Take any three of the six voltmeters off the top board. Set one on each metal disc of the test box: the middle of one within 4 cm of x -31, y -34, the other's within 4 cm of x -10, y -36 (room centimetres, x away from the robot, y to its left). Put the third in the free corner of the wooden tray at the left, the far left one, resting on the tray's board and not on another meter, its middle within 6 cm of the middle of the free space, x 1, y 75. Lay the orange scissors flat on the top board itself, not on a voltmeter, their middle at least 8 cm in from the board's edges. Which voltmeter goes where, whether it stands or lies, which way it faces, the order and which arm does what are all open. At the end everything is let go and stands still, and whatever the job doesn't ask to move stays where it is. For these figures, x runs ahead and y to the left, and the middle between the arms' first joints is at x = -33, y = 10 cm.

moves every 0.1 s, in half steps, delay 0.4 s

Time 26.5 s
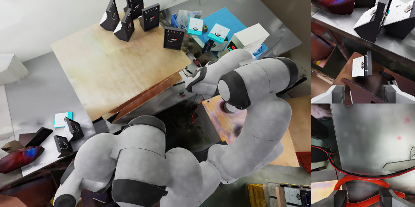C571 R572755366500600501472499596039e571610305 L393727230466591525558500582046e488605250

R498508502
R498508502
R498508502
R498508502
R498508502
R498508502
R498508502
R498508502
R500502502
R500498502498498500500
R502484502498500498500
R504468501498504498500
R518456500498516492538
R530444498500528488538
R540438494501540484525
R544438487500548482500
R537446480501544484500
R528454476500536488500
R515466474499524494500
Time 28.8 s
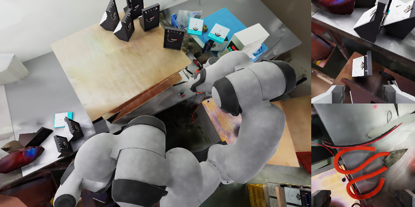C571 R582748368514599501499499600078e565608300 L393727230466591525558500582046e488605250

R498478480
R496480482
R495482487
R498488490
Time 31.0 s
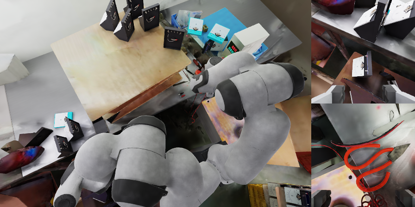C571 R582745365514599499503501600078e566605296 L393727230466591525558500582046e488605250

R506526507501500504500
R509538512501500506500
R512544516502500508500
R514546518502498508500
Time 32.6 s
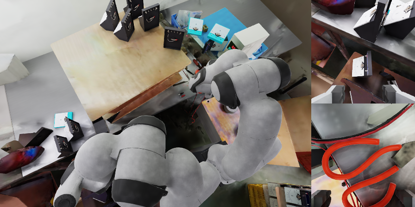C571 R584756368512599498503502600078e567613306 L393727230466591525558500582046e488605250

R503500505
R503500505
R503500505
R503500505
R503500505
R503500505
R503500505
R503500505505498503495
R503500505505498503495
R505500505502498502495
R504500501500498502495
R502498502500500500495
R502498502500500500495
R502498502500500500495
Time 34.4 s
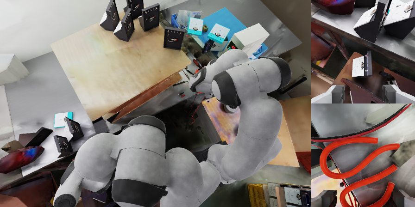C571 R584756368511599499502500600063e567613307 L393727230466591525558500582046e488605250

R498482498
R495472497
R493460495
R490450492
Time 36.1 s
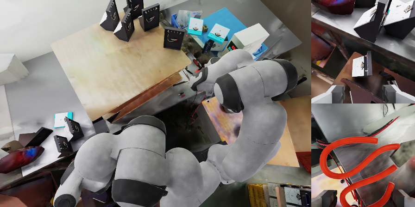C571 R583750368511599500502500600063e568608302 L393727230466591525558500582046e488605250

R499502504
R501504504
R501504504
R501504504
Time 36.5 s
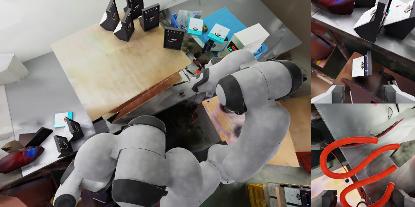C571 R583748366511599500503500600063e568607300 L393727230466591525558500582046e488605250

R501504504
R501504504
R501504504
R501504504
R498496502
R496490503
R489474498
R482456493
R473428487
R465406481
R468380474
R471366467499502506500
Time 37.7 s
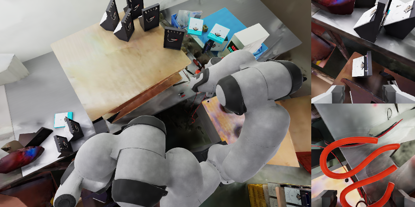C571 R582747367512599500502500600063e568606299 L393727230466591525558500582046e488605250

R479350466500502508500
R482340465498502511500
R486332464498502511500
R488328464500502512500
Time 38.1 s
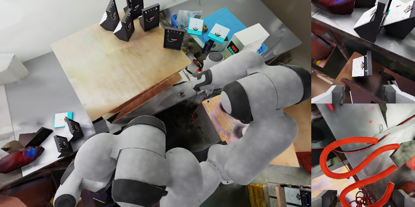C571 R579736368515599500502500600063e570600290 L393727230466591525558500582046e488605250

R481328467500502512500
R475330470502502510500
R459340468502500508500
R444350467
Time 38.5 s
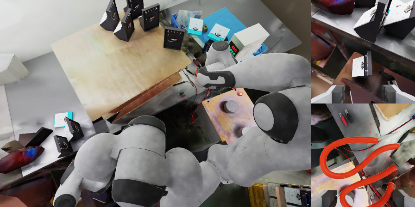C571 R577714366515599499502501600063e586592275 L393727230466591525558500582046e488605250

R420372468
R401392467
R376422473
R354444477
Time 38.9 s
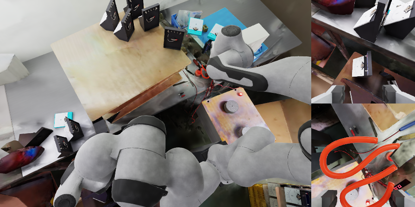C571 R574690363512599499503501600063e604589261 L393727230466591525558500582046e488605250

R336468485
R327484493
R323496504
R320502511
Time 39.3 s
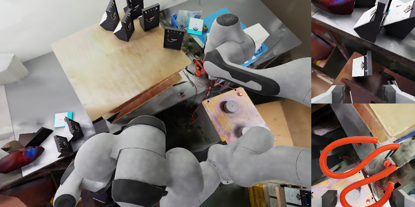C571 R560674359511599501502499600063e607589256 L393727230466591525558500582046e488605250

R322506521495502497500
R326506526
R341512533
R355518538
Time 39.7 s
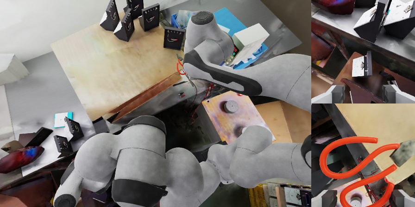C571 R535671356509600502502498600063e598589261 L393727230466591525558500582046e488605250

R380528541
R398536542
R422540539
R440540535
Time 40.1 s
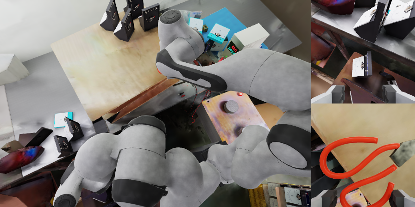C571 R512672358510599502502498600063e581590268 L393727230466591525558500582046e488605250

R457536527
R468530521495500505500
R477524515497498505500
R482520510497498507500
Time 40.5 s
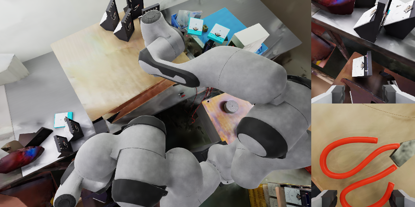C571 R499677363512599501503498600063e568594274 L393727230466591525558500582046e488605250

R483516508497498507500
R483514506498498509500
R485512505498496509500
R485510505498496509500
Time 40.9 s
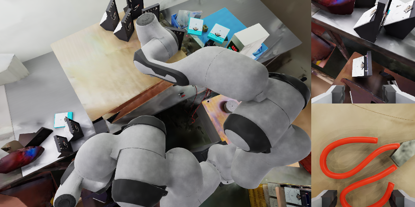C571 R496682365514599500504499600063e563597276 L393727230466591525558500582046e488605250

R485508505498496509500
R485506505498496509500
R485504505498496509500
R487504505498496509500
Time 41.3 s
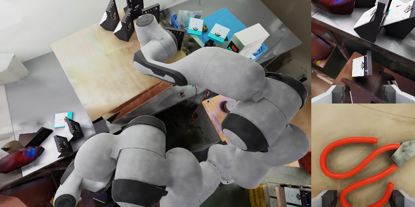C571 R496684366514599500504499600063e562597277 L393727230466591525558500582046e488605250

R487504505498496509500
R489504504499496506500
R493502504
R494500501
hold
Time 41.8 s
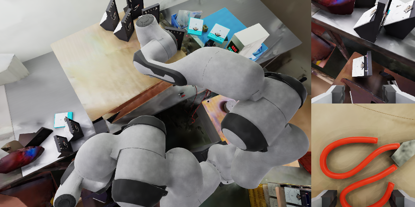C571 R495684366513599500504500600063e562598277 L393727230466591525558500582046e488605250

hold
hold
hold
hold
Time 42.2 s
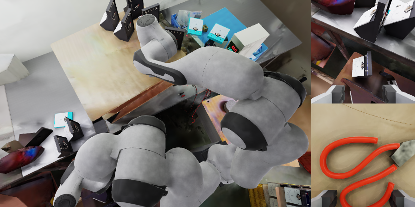C571 R494685366511599500502500600063e561598278 L393727230466591525558500582046e488605250

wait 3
R502500500500500500515
R502500500500500500515
R502500500500500500511
hold
hold
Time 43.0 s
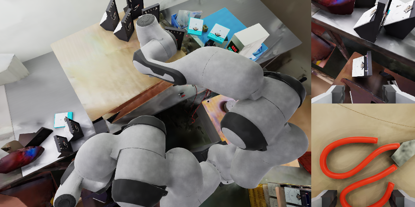C571 R493684366511599500502500600065e561598278 L393727230466591525558500582046e488605250

hold
R502494500
R502486500
R504462501
R506442501
R518404507498502502495
R527374513498504502495
R544346526497506507495
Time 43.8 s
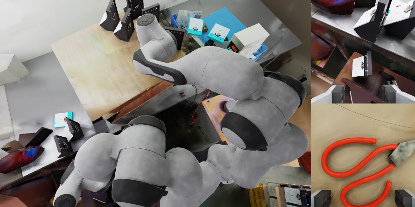C571 R493684367510599500502499600077e562598278 L393727230466591525558500582046e488605250

R556330535498508509495
R574338550498510511495
R582350561498510511495
R595386574498512509496
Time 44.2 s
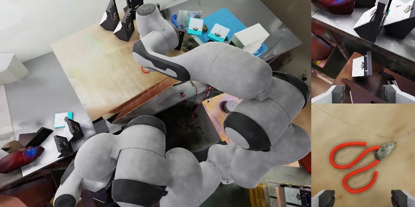C571 R494672369508600501503499600069e564597277 L393727230466591525558500582046e488605250

R602416585497512507500
R598454586496512503500
R589480584496510501508
R563498567495508497505
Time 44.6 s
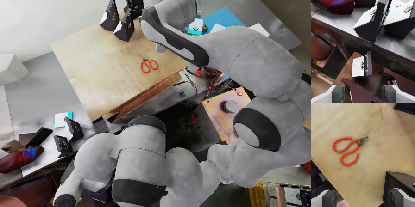C571 R504648378502600502509498600061e570595277 L393727230466591525558500582046e488605250

R541504549495506497500
R518504527495504497500
R504500511
hold
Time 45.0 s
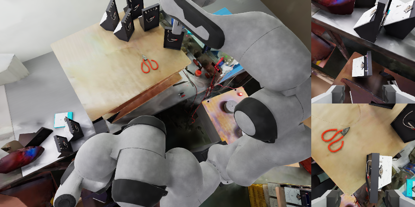C571 R520639391498600502515498599054e572595281 L393727230466591525558500582046e488605250

R499494496
R501494496
R504496497
hold
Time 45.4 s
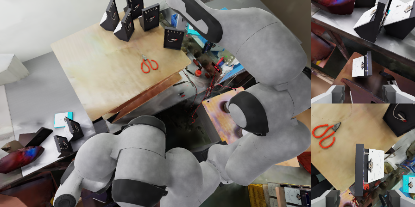C571 R524641396499600502517499599055e570597285 L393727230466591525558500582046e488605250

hold
hold
hold
hold
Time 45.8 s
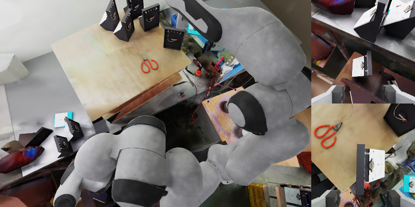C571 R524640395499600500517500599055e570598285 L393727230466591525558500582046e488605250

hold
hold
hold
hold
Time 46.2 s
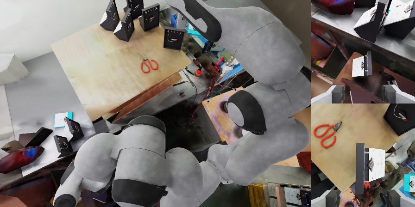C571 R524640396500600500517500599055e570598286 L393727230466591525558500582046e488605250

R494506499
R485512499
R471532498500502500500
R459548500500504500500
R462568502
R468582503502508500500
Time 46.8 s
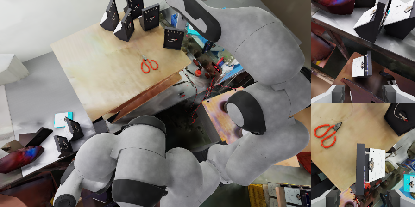C571 R524640395500600500517500599055e569598286 L393727230466591525558500582046e488605250

R482582502502508502500
R491576498502508502500
R495556497503506504500
R497538495503506504500
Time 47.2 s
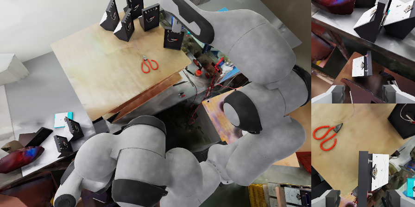C571 R519646395501600499516501599055e567599287 L393727230466591525558500582046e488605250

R494522493503506505500
R492512493505504505500
R492508493505504505460
R494506493503504504460
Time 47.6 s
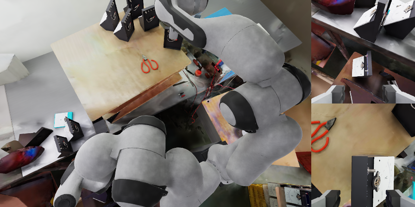C571 R518656396502600498517502599055e566600287 L393727230466591525558500582046e488605250

R494506491503504504460
R494504491503504504479
R496504491503504504485
R500502492502504502485
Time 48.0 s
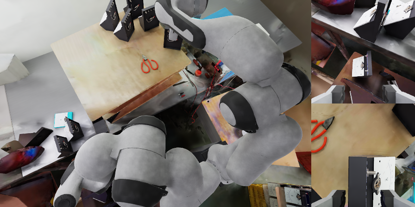C571 R518657396502600499517501599032e566600287 L393727230466591525558500582046e488605250

R505502493500502502485
R505502495
R504502497
R504504499
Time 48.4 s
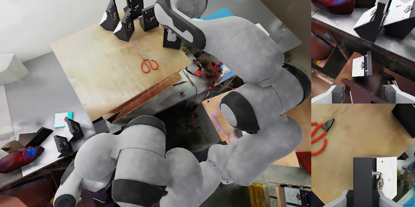C571 R517658396500600500518500598015e566600287 L393727230466591525558500582046e488605250

R502504502
R502504502
R502504502
R502504502
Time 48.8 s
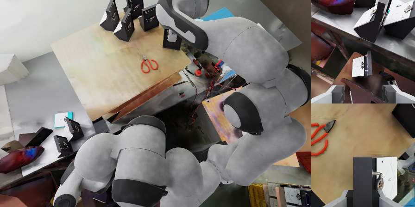C571 R517658395499600500519500598015e567599286 L393727230466591525558500582046e488605250

R502504502
R502502502
R502502502
R502502502
R502502502
R502502502
R504498501
R504492501
R513480495
R520466488
R541450471
R556434454500496502490
R583430428501490504490
R605432407501486506490
R627446386502478508490
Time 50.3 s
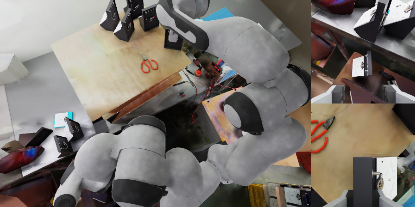C571 R519658395501600499519501598015e568598285 L393727230466591525558500582046e488605250

R643460372502472508490
R651472364502468510490
R653480362502466512490
R651490364502464512490
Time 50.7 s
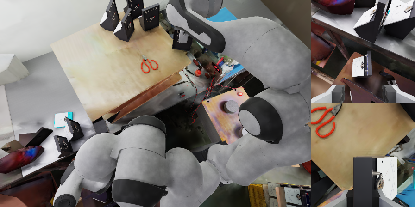C571 R531652388504600499517500599015e577594278 L393727230466591525558500582046e488605250

R650500369505464513490
R648518377505468513490
R645532384504470511490
R645552394504472511490
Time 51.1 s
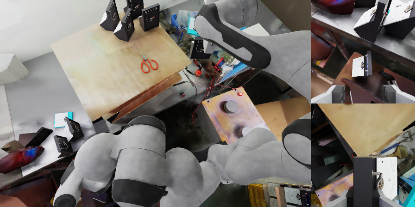C571 R553649371505600498505502600015e596589261 L393727230466591525558500582046e488605250

R643566403504472511490
R641576411507474513490
R638582418507476513490
R637582420509476512490
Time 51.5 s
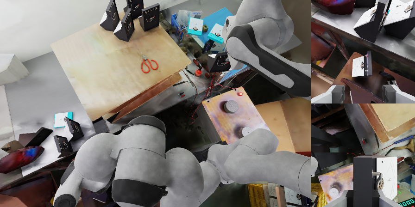C571 R577653354505600497491503600015e613592243 L393727230466591525558500582046e488605250

R637582422509476512490
R635580425509476512490
R636580427511476514490
R634582427511476512490
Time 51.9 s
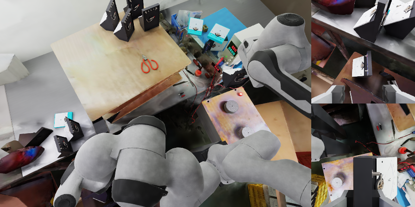C571 R600666341505600495481506598015e623599227 L393727230466591525558500582046e488605250

R634582427511476512490
R627586422510478510490
R622590417510478510490
R611594407510478508490
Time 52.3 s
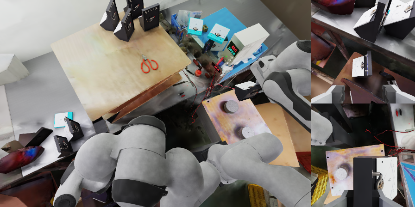C571 R622680328504600495471506596015e626608213 L393727230466591525558500582046e488605250

R602600401508478509490
R592602395508480507490
R588604394508480507490e461548443
R574604405509482506490e472540455
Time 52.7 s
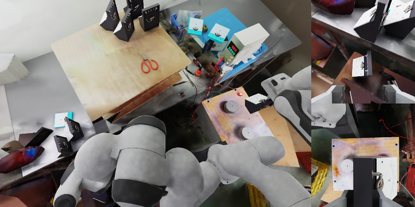C571 R642694315503600496462505592015e624615201 L393727230466591525558500582046e488605250

R562606416509484506490
R540604438507490505490
R525602454505492505490
R510600469503494504490
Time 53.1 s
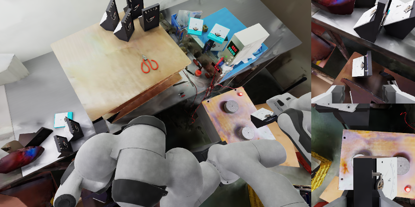C571 R657710298502600496453504588015e618621193 L393727230466591525558500582046e488605250

R502598479
R501592485
R506586489
R514572489
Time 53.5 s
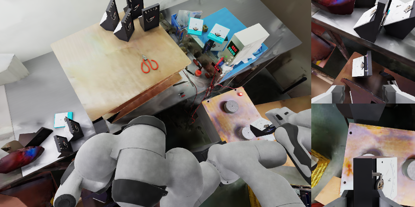C571 R661726288501600500448500586015e617626189 L393727230466591525558500582046e488605250

R520562490496506499490
R525550491498506498490
R527542490498506498490
R524530489498506500490
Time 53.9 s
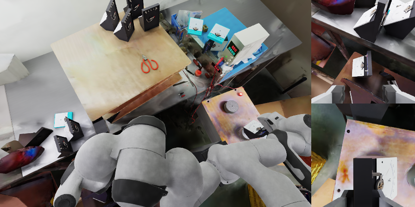C571 R658739287499600501445499584015e623629190 L393727230466591525558500582046e488605250

R524524489498506500490
R523516491
R521514492
R521512492
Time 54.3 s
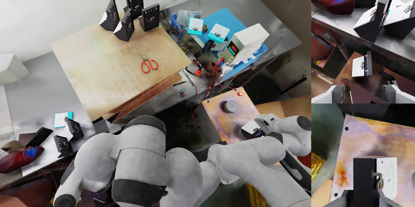C571 R658745287500600501445499584015e629631192 L393727230466591525558500582046e488605250

R521512492
R521512492
R521512492
R519510492
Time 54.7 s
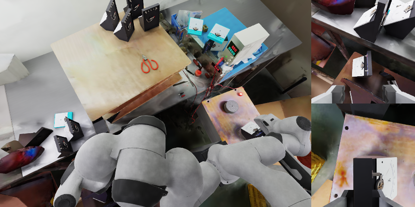C571 R659746287500600501446499584015e630631192 L393727230466591525558500582046e488605250

R513506493
R505502497
hold
R497500496
R497498496
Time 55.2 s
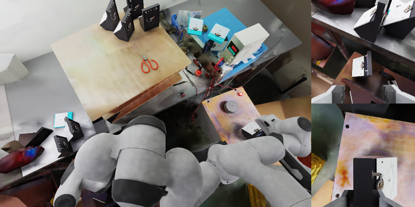C571 R661747286499600501447499585015e631632192 L393727230466591525558500582046e488605250

R497498496
R495498497
R496498499
R496498499
